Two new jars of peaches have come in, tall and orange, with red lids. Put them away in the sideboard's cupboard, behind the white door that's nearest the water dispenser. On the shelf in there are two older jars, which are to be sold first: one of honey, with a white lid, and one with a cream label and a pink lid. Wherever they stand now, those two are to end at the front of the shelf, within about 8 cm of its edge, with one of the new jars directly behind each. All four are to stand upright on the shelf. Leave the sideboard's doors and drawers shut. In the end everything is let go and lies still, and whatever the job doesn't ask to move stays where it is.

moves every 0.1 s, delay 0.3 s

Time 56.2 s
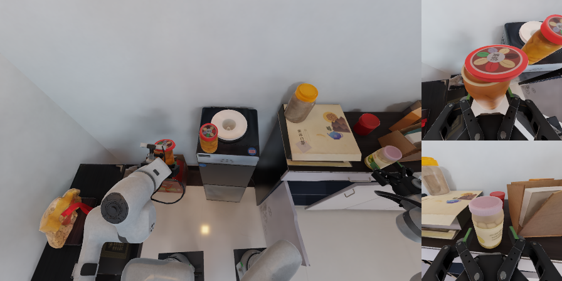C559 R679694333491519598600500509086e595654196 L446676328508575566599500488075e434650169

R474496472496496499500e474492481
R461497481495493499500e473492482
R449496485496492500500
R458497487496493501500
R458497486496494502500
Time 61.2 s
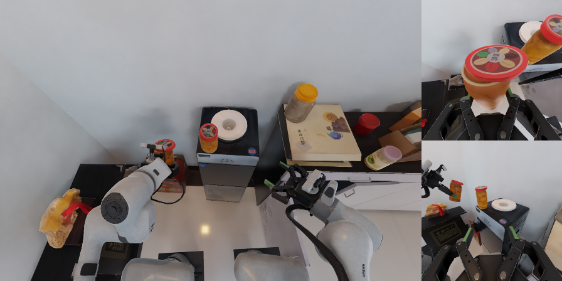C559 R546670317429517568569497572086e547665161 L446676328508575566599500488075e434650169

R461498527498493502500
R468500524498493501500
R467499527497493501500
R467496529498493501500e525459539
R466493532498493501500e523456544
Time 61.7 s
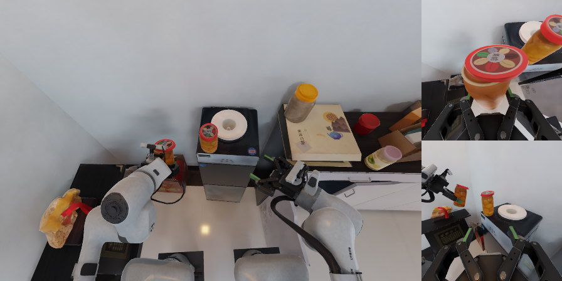C559 R532668322424515563564498577086e557662164 L446676328508575566599500488075e434650169

R471495529498494500500
R474496528497494499500
R477495526498495500500
R479494524498495500500
R481494521498496500500
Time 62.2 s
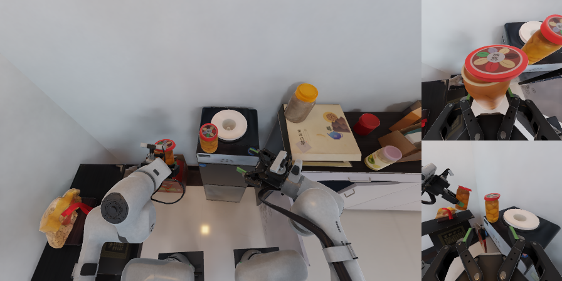C559 R520668329419514557557498582086e566653174 L446676328508575566599500488075e434650169

R484494519498497500500
R487495517
R488495516499498501500
R489495515
R489495515499498501500
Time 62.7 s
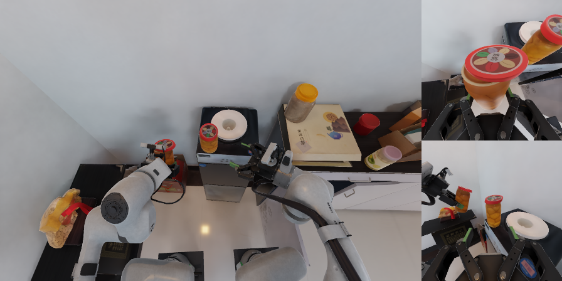C559 R513668334416515553553499585086e570646182 L446676328508575566599500488075e434650169

R489495515
R492495514
R494496512
R496496511
R497496509
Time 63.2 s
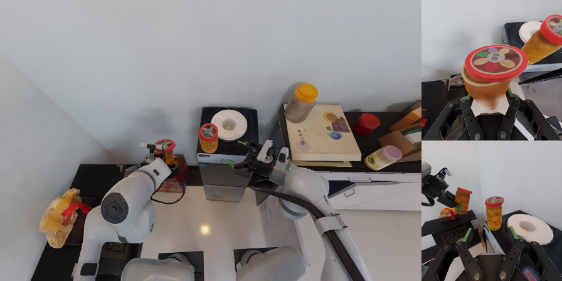C559 R510667337415514551551499586086e571644186 L446676328508575566599500488075e434650169

R497496509
R497496509
R497497508
R498498506
R499500504
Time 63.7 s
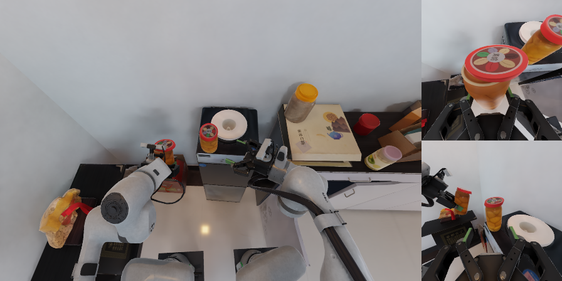C559 R509667338415514551551499586086e571643187 L446676328508575566599500488075e434650169

hold
hold
R501499498
R501498497
R501498497
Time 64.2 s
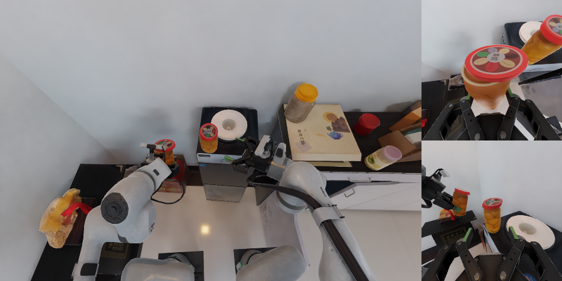C559 R508667340415515551551500586086e571641190 L446676328508575566599500488075e434650169

R501499497
R501499497
R501499497
R501499497
R501499497
R490502505
R480506513
R470509520501499500500
R463515527
R462516530499499497500
R464513531498499496500
R468510530499500496500
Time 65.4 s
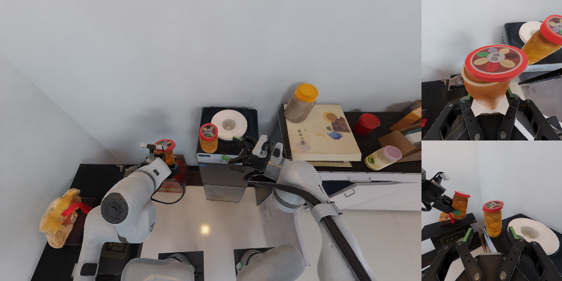C559 R504666341415511551551500586086e572639193 L446676328508575566599500488075e434650169

R473507527499500496500
R477506523500500496500
R484506518500500496500
R487505516500501497500
R488505514
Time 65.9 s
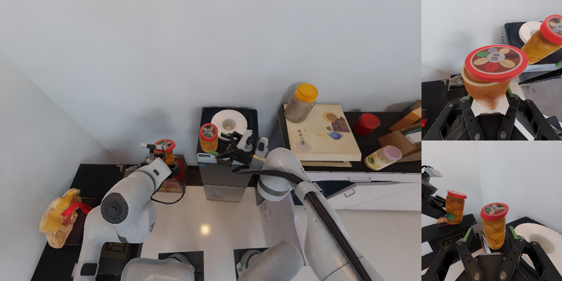C559 R493668348414511549550501587086e571633204 L446676328508575566599500488075e434650169

R488505514
R487506513
R487506514500500497500
R487506514500500497500
R489506514500501497500
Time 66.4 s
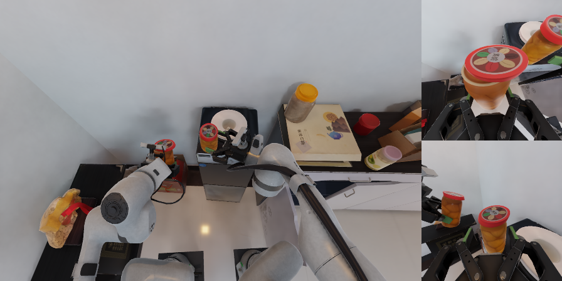C559 R489668351414512549550501587086e569631208 L446676328508575566599500488075e434650169

R491506512500501497500
R493506511500501497500
R494506509
R495506509
R495506508
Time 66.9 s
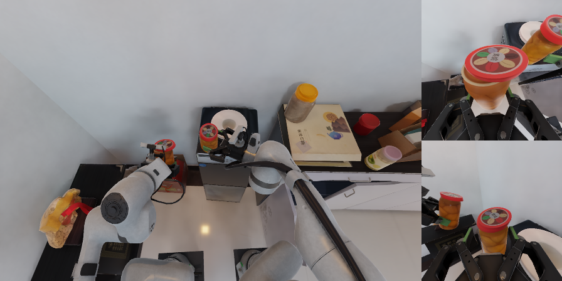C559 R487668353414512549550501587086e568630211 L446676328508575566599500488075e434650169

R495506508
R496504506
R498502504
hold
R502499500
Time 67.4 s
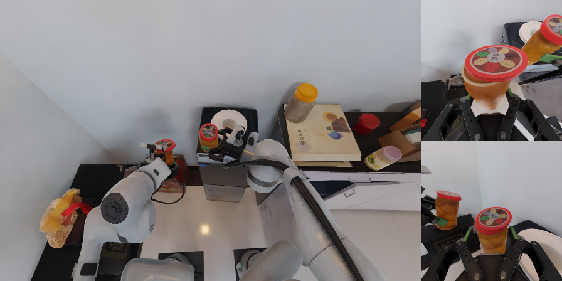C559 R486669354414513550550500586086e567629212 L446676328508575566599500488075e434650169

R502498498
R502499498
R502499497
R502499497
R502499497
R502499497
R502499497
R502499497
R502499497500500500460
R502499497500500500460
R502499497500500501460
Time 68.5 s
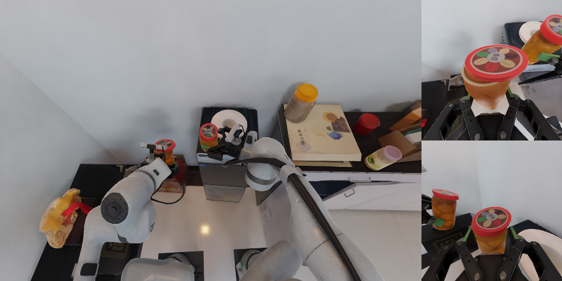C559 R485670355415514550550499586086e566628214 L446676328508575566599500488075e434650169

R502499497500500501460
R501499497500500501460
R501499497500500501460
R501499497500500500460
R501499497
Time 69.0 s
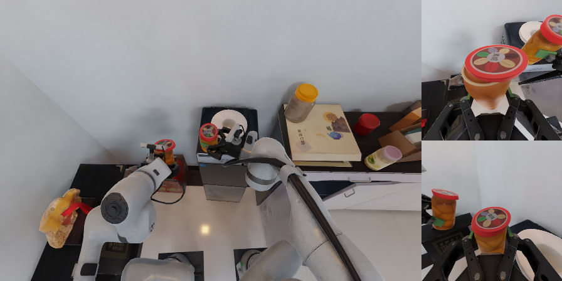C559 R485670356415514550551499586070e566628214 L446676328508575566599500488075e434650169

R500499498
hold
hold
R501486499
R503474498
